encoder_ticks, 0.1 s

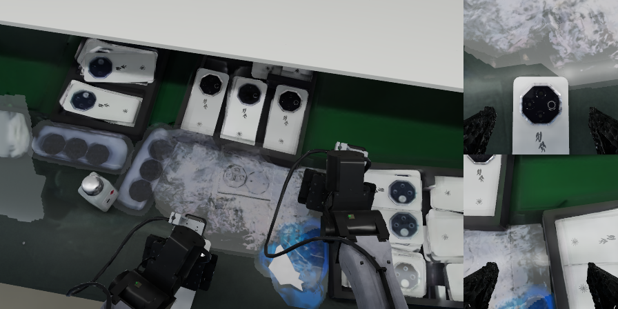R joints 10 91 59 -25 8 12, 394 -157 117, 56 -5 -83, -10 -100 0, 85. L joints -25 64 27 -25 -8 -15, 233 113 55, 48 -8 -88, -16 -99 0, 90. Camera 102 3 951, 36 5 -93, 15 -99 0
2162,3081,2724,1761,2139,2189,85,1759,2771,2352,1763,1953,1879,90

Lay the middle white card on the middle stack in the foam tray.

2162,3081,2723,1761,2139,2189,85,1754,2752,2318,1780,1946,1872,90
